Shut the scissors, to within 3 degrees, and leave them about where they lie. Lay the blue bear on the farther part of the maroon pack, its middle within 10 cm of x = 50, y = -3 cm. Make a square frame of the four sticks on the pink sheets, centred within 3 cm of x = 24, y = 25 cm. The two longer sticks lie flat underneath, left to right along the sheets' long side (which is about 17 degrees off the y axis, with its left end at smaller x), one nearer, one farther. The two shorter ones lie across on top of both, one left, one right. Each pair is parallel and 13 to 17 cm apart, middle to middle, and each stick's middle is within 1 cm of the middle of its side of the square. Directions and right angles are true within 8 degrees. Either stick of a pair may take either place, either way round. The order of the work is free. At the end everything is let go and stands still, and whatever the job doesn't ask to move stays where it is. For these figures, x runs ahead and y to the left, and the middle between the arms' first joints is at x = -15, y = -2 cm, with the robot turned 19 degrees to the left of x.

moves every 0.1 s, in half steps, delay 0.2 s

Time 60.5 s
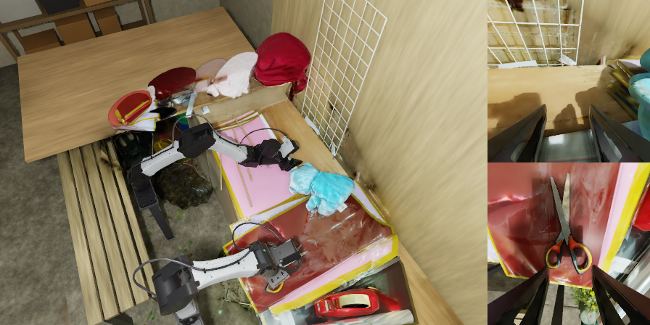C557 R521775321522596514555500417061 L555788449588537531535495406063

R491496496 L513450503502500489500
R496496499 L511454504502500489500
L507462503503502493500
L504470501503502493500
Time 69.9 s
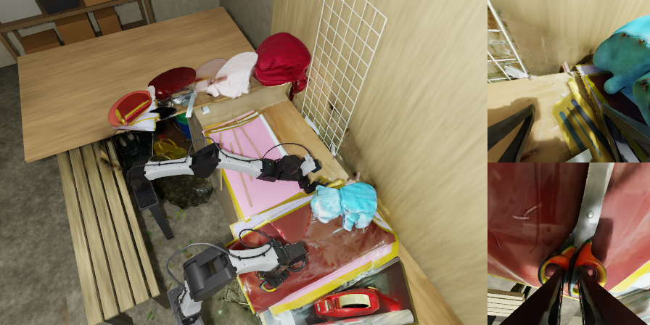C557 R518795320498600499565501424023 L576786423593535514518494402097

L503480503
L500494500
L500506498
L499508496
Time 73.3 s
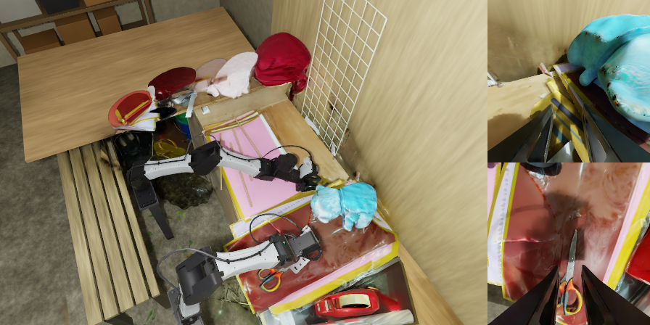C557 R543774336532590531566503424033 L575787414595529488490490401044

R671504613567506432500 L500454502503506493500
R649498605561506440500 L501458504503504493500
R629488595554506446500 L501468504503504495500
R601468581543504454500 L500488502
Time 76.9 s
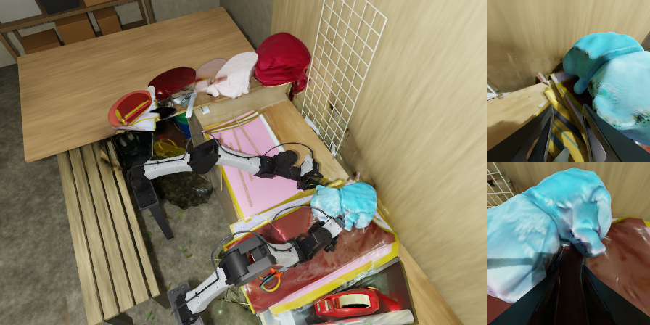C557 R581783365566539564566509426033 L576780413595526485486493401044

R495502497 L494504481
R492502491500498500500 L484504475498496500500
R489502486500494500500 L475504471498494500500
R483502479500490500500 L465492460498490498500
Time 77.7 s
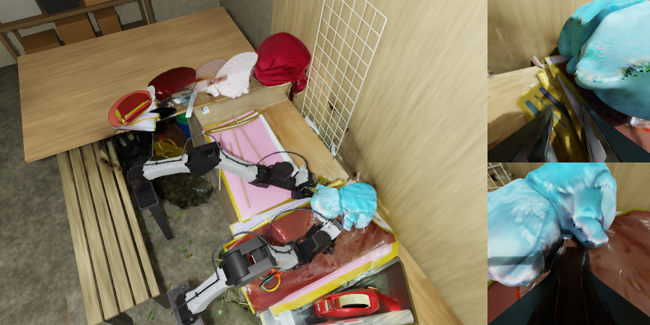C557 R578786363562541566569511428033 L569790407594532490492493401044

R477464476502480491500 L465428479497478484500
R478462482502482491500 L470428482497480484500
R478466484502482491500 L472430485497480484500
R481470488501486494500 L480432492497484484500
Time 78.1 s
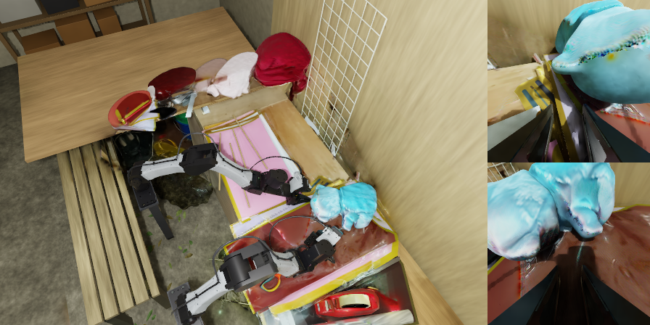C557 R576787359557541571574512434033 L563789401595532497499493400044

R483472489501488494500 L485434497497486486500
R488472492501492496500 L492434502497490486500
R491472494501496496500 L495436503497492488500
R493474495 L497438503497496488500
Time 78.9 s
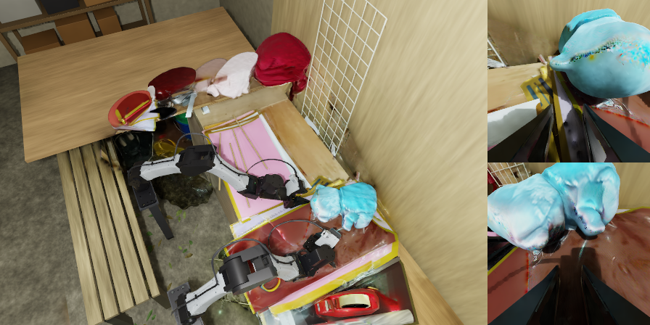C557 R574785358552540575579511439033 L560788400595530505507494400044

R500496498 L502456498498498492500
R498506498 L502480498
R498508498 L498506498
R500506500 L498520500
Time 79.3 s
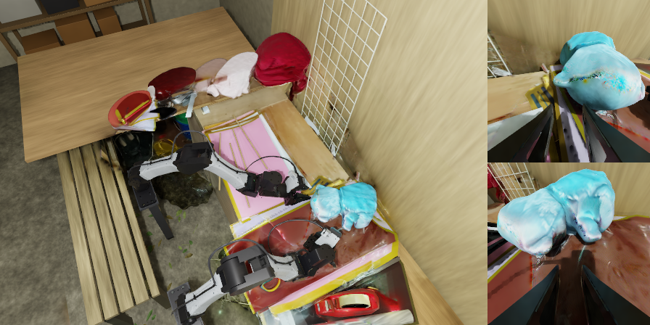C557 R574782357553538576579510440033 L560779399597525505507493401044

L498522500
L498520500
L498518500
L498518500
L498518500
L498518500
L498516500
L498514500
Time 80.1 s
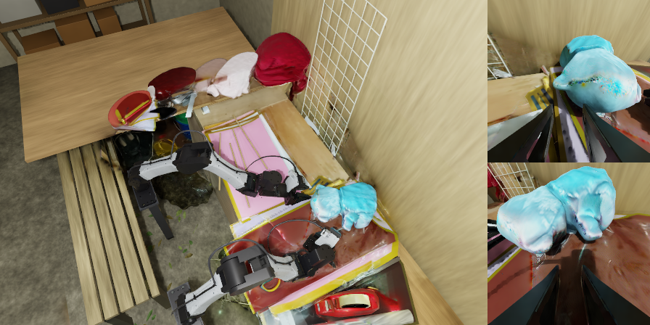C557 R573782357553539576579510440033 L560778399597525505508492401044

L500512500
L500512500
L500512500
L500510500
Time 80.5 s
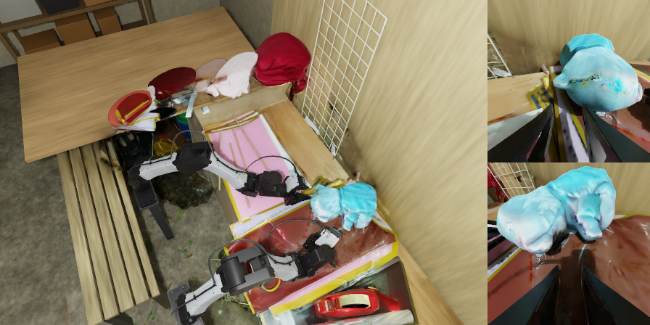C557 R573782357553539576579510440033 L560779399597525506508493401044

L500510500
L500506500
hold
hold
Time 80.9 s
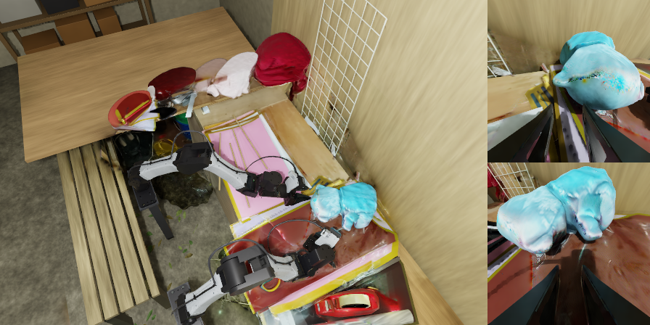C557 R573782357553539576579510440033 L560780399596526506508493401044

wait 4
R500504498
R500504498500500500483 L503496512499504496500
R498504500500500500483 L503494524498508492500
R503504503500506500491 L506492548499516486500
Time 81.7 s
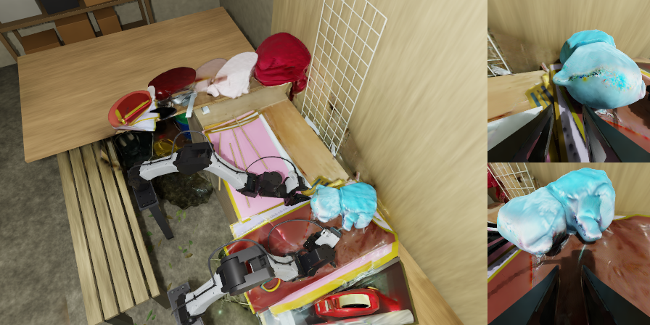C557 R573782357553539576579510440033 L560780399596526506508493401044

R507502505502512498500 L509488570500522480500
R515502511503526495500 L520484592501524475500
R520498516505536493500 L526480593502528473500
R520500524507544492500 L549476559503526477500
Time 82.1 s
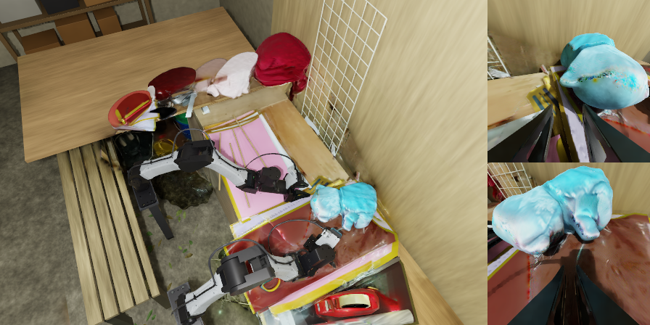C557 R575782357555539574577510437016 L561781406598522500502491400044

R523500522507550492500 L575462525504524479500
R528500518509554492500 L587454494503520483500
R532498516509558492500 L583466478502516491500
R528492518508546490500 L561490469502512500500
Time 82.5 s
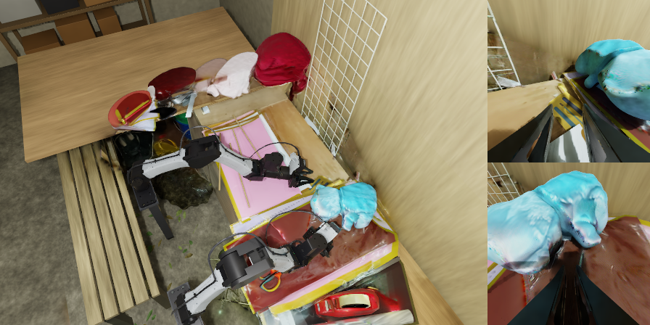C557 R577783362568536564566508425016 L569781420599512494495490401044

R525480523508534490500 L539512463504508507500
R520474518508524490500 L518526459503508512500
R517472515506516491500 L510520461502506510500
R510478510507512492500 L505506476503504505500
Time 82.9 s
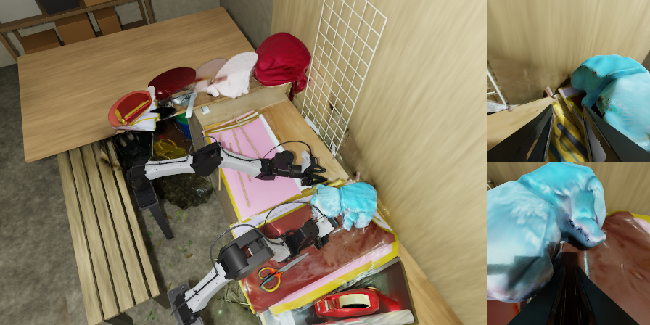C557 R579786367579536551552508415016 L579777417599507490491491401044

R506484509505506495500 L503498487
R502488508505504495500 L501498487
R500486508505502495500 L501496487
R500488508505502495500 L501496487
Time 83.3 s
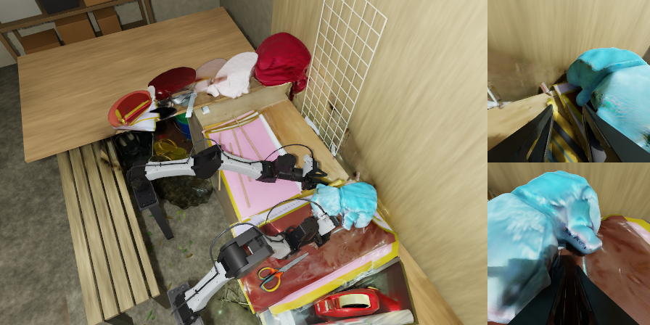C557 R581784367582534547547507412016 L580779414599510489490490401044

R500488508505502495500 L501496487
R500488508 L502496489
R500490508 L502496489
R499492506 L500498492
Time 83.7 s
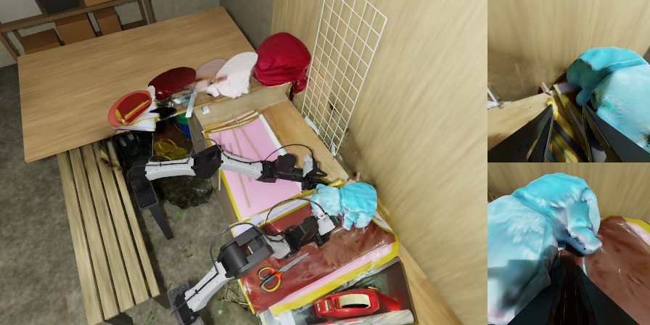C557 R581784367582533546546508412016 L580779414599511489490491401044

R499494506 L500500492
R497496505 L501500494
R497498505 L501500494
R498500502 L499500494
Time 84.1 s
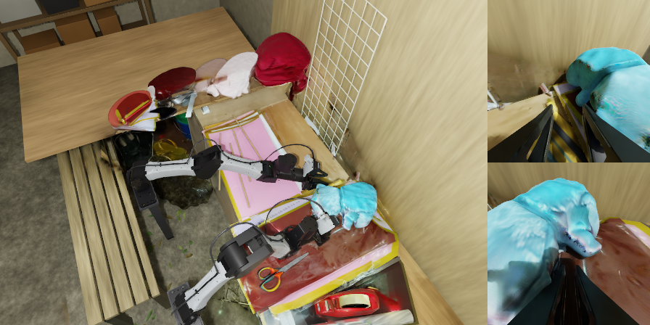C557 R581783368583531546546508411016 L580778414599511489490492401044

R498500502 L499500494
L499500494
L499500496
L499500496
L499500496
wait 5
L500500492
R499500504 L501500485
R499500504 L501500484
R499500504 L502500479
R499500504 L502500481
R499500504 L502500481
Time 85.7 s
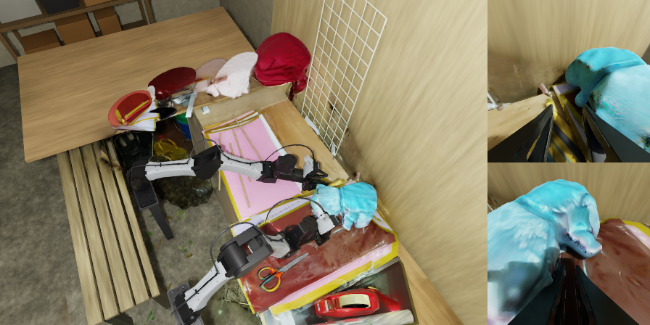C557 R581783368583531546546508411016 L580778413599511489489492401044

R499500504 L500500482
R499500504 L501500484
R499500504 L501500484
R499500504 L501500484
R499500504 L501500484
R499500504 L501498485
R497500505 L501498485
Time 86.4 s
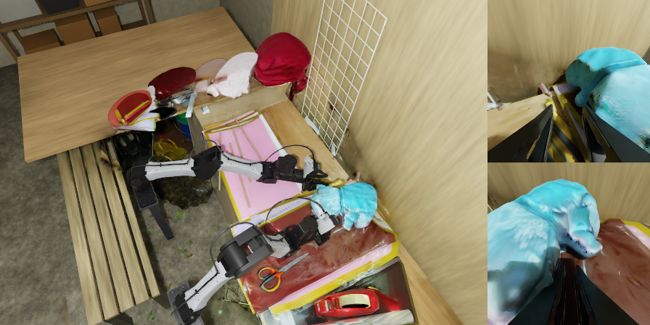C557 R581782368583531546545508411016 L580778413599511490490492401044

R497500505 L501500487
R497500505 L499500488
R497500505 L500500490
R497500505 L500500490
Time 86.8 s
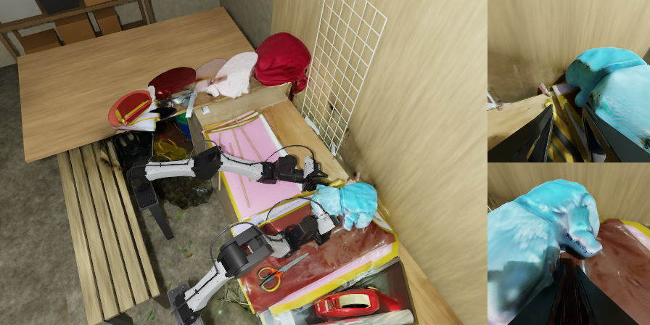C557 R581782368584531545545508411016 L581778413599511490491492401044

R497500505 L500500490
R497500505 L500500490
R497500505 L498500492
R497500505 L500500492
R497500505 L498500492
R497500505 L498500492
R497500505 L498500492
R497500505 L499500494
R497500505 L499500494
R497500505 L499500494
R497500505 L499500494
R497500505 L499500494
R497500505 L499500494
R498500502 L499500494
R497500503 L499500496
L499500496
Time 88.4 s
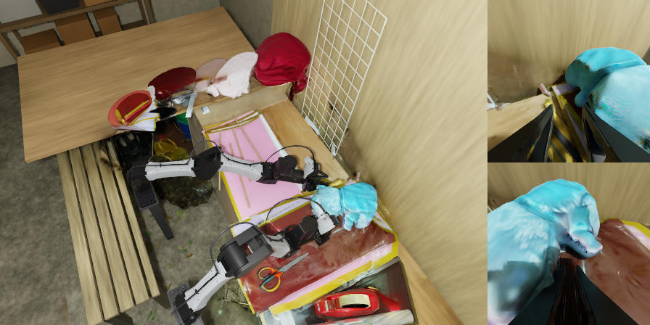C557 R581783368584531545545508411015 L581778413599511490491492401043

L499500496
L496500493
R496500499500496500500 L494500491500500500500
R491500494500494500500 L485498487500496500500
R487500488500490500500 L479496480500494502500
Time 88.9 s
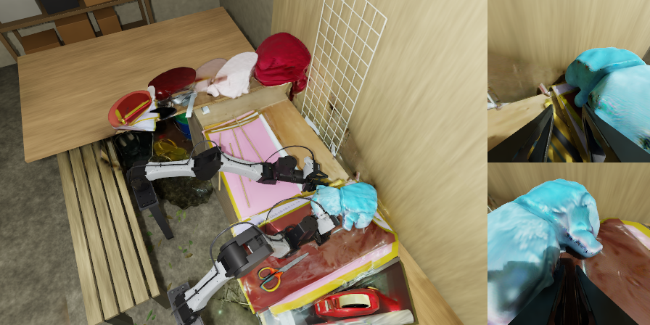C557 R581783368584531545545508411015 L580779413599510490491492401043

R479502480500486502500 L470494474501490504500
R476502472498484502500 L466492466502486502500
R472498467497482503500 L463492461502484502500
R471494467494480501500 L461494461502482502500
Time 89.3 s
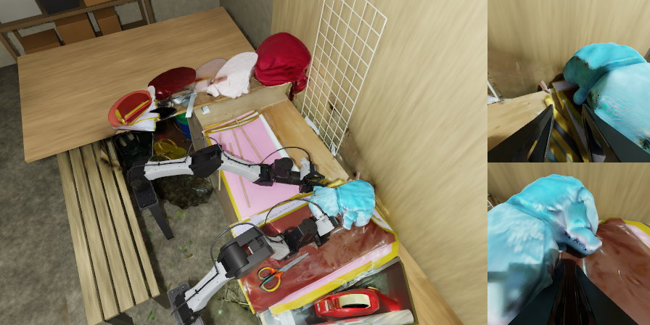C557 R580783367582530548548509413015 L576779411599510492493491401043

R469492472496480501500 L460496466500482502500
R468490474496480501500 L460498468500480502500
R471488480496480499500 L466498475500482502500
R472486485498480498500 L469496480500482502500
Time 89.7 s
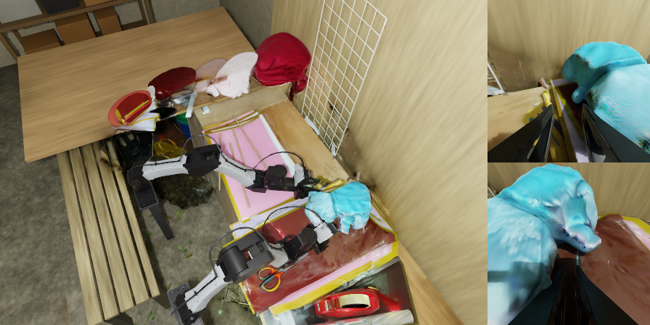C557 R577784361579531553553510416015 L570778405600510499500492400043

R474484493498482498500 L477496489500486502500
R477484497498484498500 L484494493500488502500
R480484500498486498500 L491494498500492502500
R482484504500488498500 L496494499502494502500
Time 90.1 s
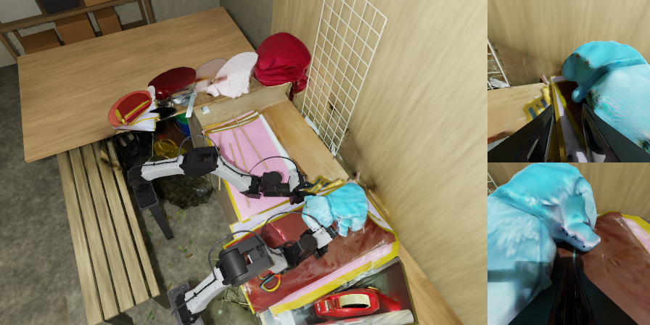C557 R575785358576532557557510418015 L565779402599509505506492401043

R482482504500490498500 L498492500502494502500
R482482504500490498500 L500492502
R483482506500490498500 L500492502
R483482506500490498500 L500492502
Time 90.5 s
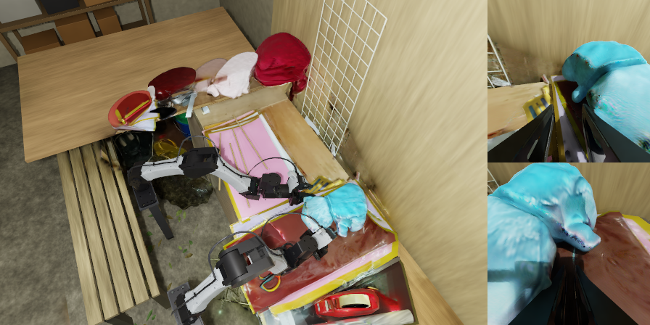C557 R575785358575532558558510419015 L565779401599509506507491401043

R483482506500490498500 L500492502
R483482506500490498500 L500492502
R483482506500490498500 L500492502
R483482506500490498500 L500492502
R483482506500490498500 L500492502
R483482506500490498500 L500492502
R483482506500490498500 L500492502
R489482494498490498500 L497492513503496503481
R494480483500490498500 L493490524503496503481
R503478454498492500500 L485488552503496503490
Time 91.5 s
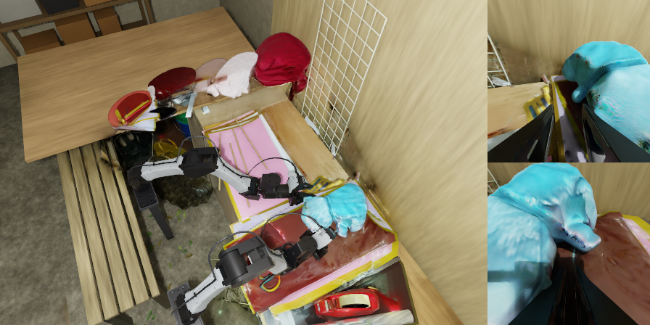C557 R575785358575531558558509419015 L564779401599509506507491401039

R514476430496496501500 L480486586503494503500
R494454403486500509500 L466476618509502512500
R471436382475508518500 L456462657514504519500
R439416366463514526500 L436436696525514531500
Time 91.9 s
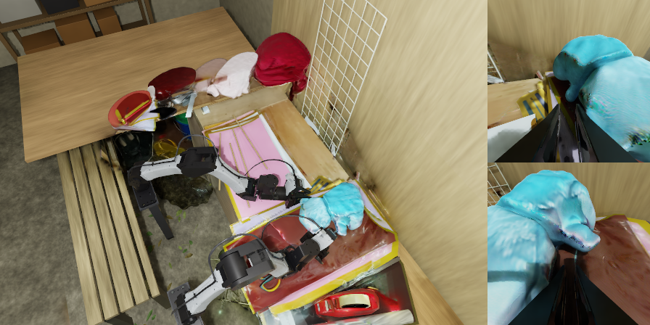C557 R574783357571530564564511424015 L561781397599512501502491400024

R421406359455520530500 L425412733535518540500
R397434352449524538500 L409408744545526546500
R376476349443526549500 L392426732552536554500
R355522347440530562500 L373472711560546561500
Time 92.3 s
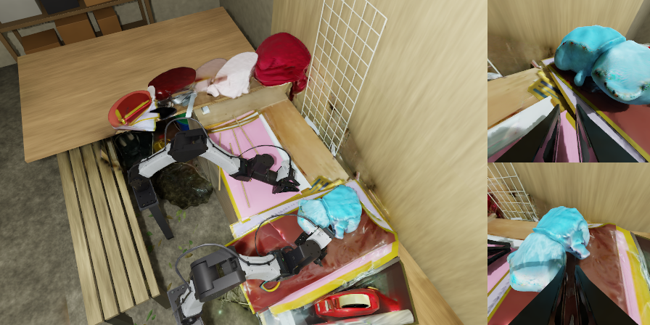C557 R563762349565539565568507427015 L549778410592533479478498402024

R343544348439532566500 L358502698565554564500
R333546350440532566500 L339528694568558561500
R327536351440532564500 L325540695570562559500
R337528361445530557500 L325560685567560557500
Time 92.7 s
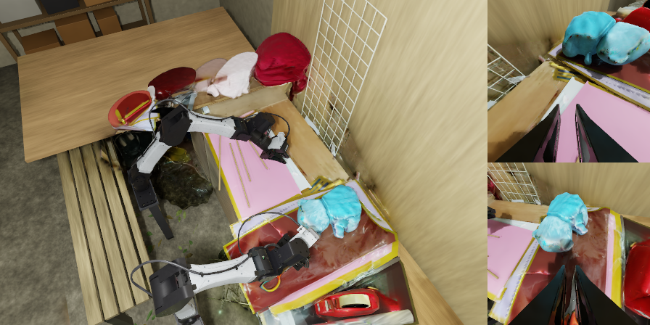C557 R543753338557562554566506425015 L537766433575557465450514415024

R350522371446528552500 L324578673564556558500
R383518384453526541500 L343574644552542554500
R408516395458524534500 L364558627546530545500
R442516408466524524500 L395538610536514535500
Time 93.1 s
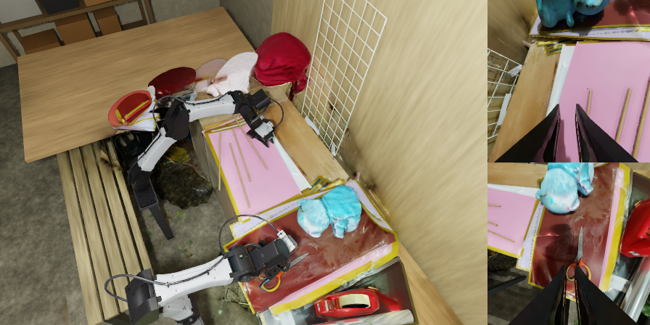C557 R522753328543580542562508422015 L523766449556575463425525439024

R467510421472522514500 L417526602528502527500
R485506430477520507500 L435522600523492522500
R492502436478520503500 L444522600521486520500
R497500437479520498500 L448522601520482518500
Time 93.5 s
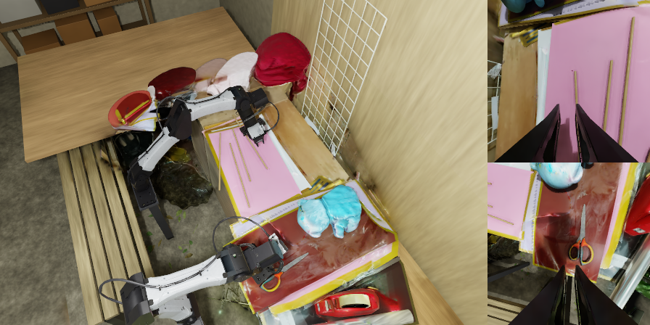C557 R511755323532589533560508420015 L513770453540584463412523459024

R499500439479520498500 L450522603520482516500
R501500447481518498500 L455520594519482514500
R501502457485514499500 L464516573517486513500
R502504471490508500500 L479512545514490509500
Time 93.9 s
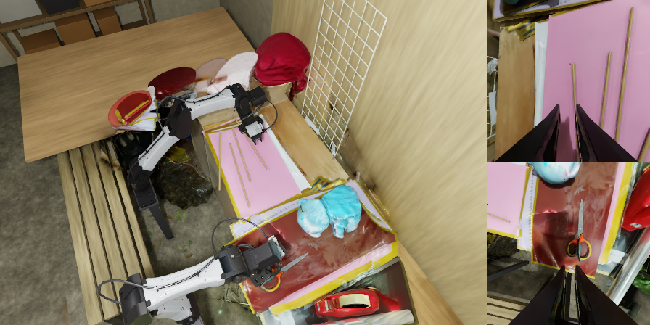C557 R510754320533590529557506418015 L509771458538586466412522458024

R503502485494504499500 L490508521509496506500
R503500493 L498504509507498503500
hold
hold
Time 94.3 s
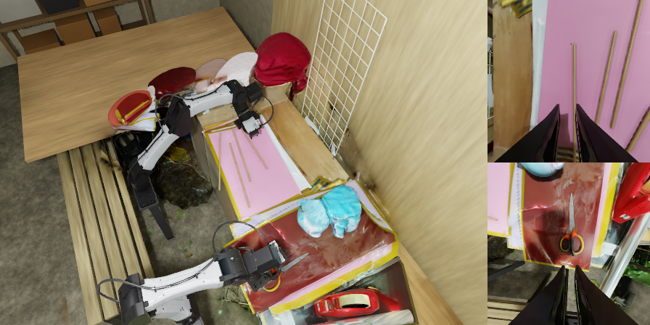C557 R510755316533591523553502415015 L506773465536589473413521455024

R501498504
R501498504
R501498504
R503498503
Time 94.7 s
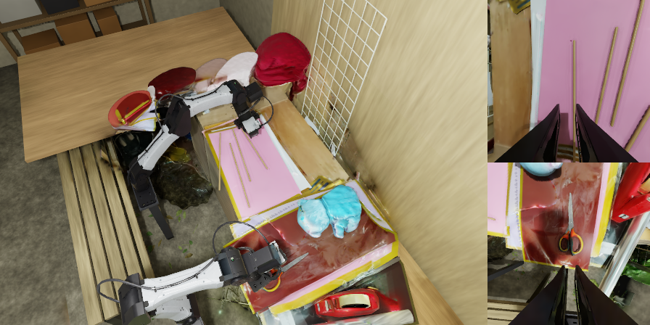C557 R510755315534592522553501415015 L505773466535590474413521455024

hold
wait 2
L500496498
L500496498
L500496498
